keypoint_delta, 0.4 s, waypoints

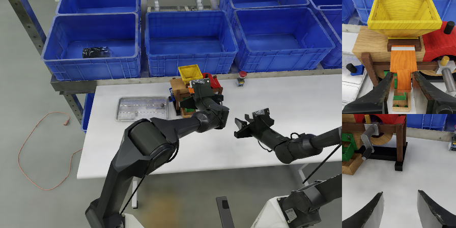R 279 640 487, -35 40 85, 92 0 38, 39. L 96 577 559, -18 49 85, 98 0 21, 21. Camera 733, 0 78 63, 100 0 0

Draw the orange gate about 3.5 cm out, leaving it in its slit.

R500500500496500498504500502 L502496493505499501494499498
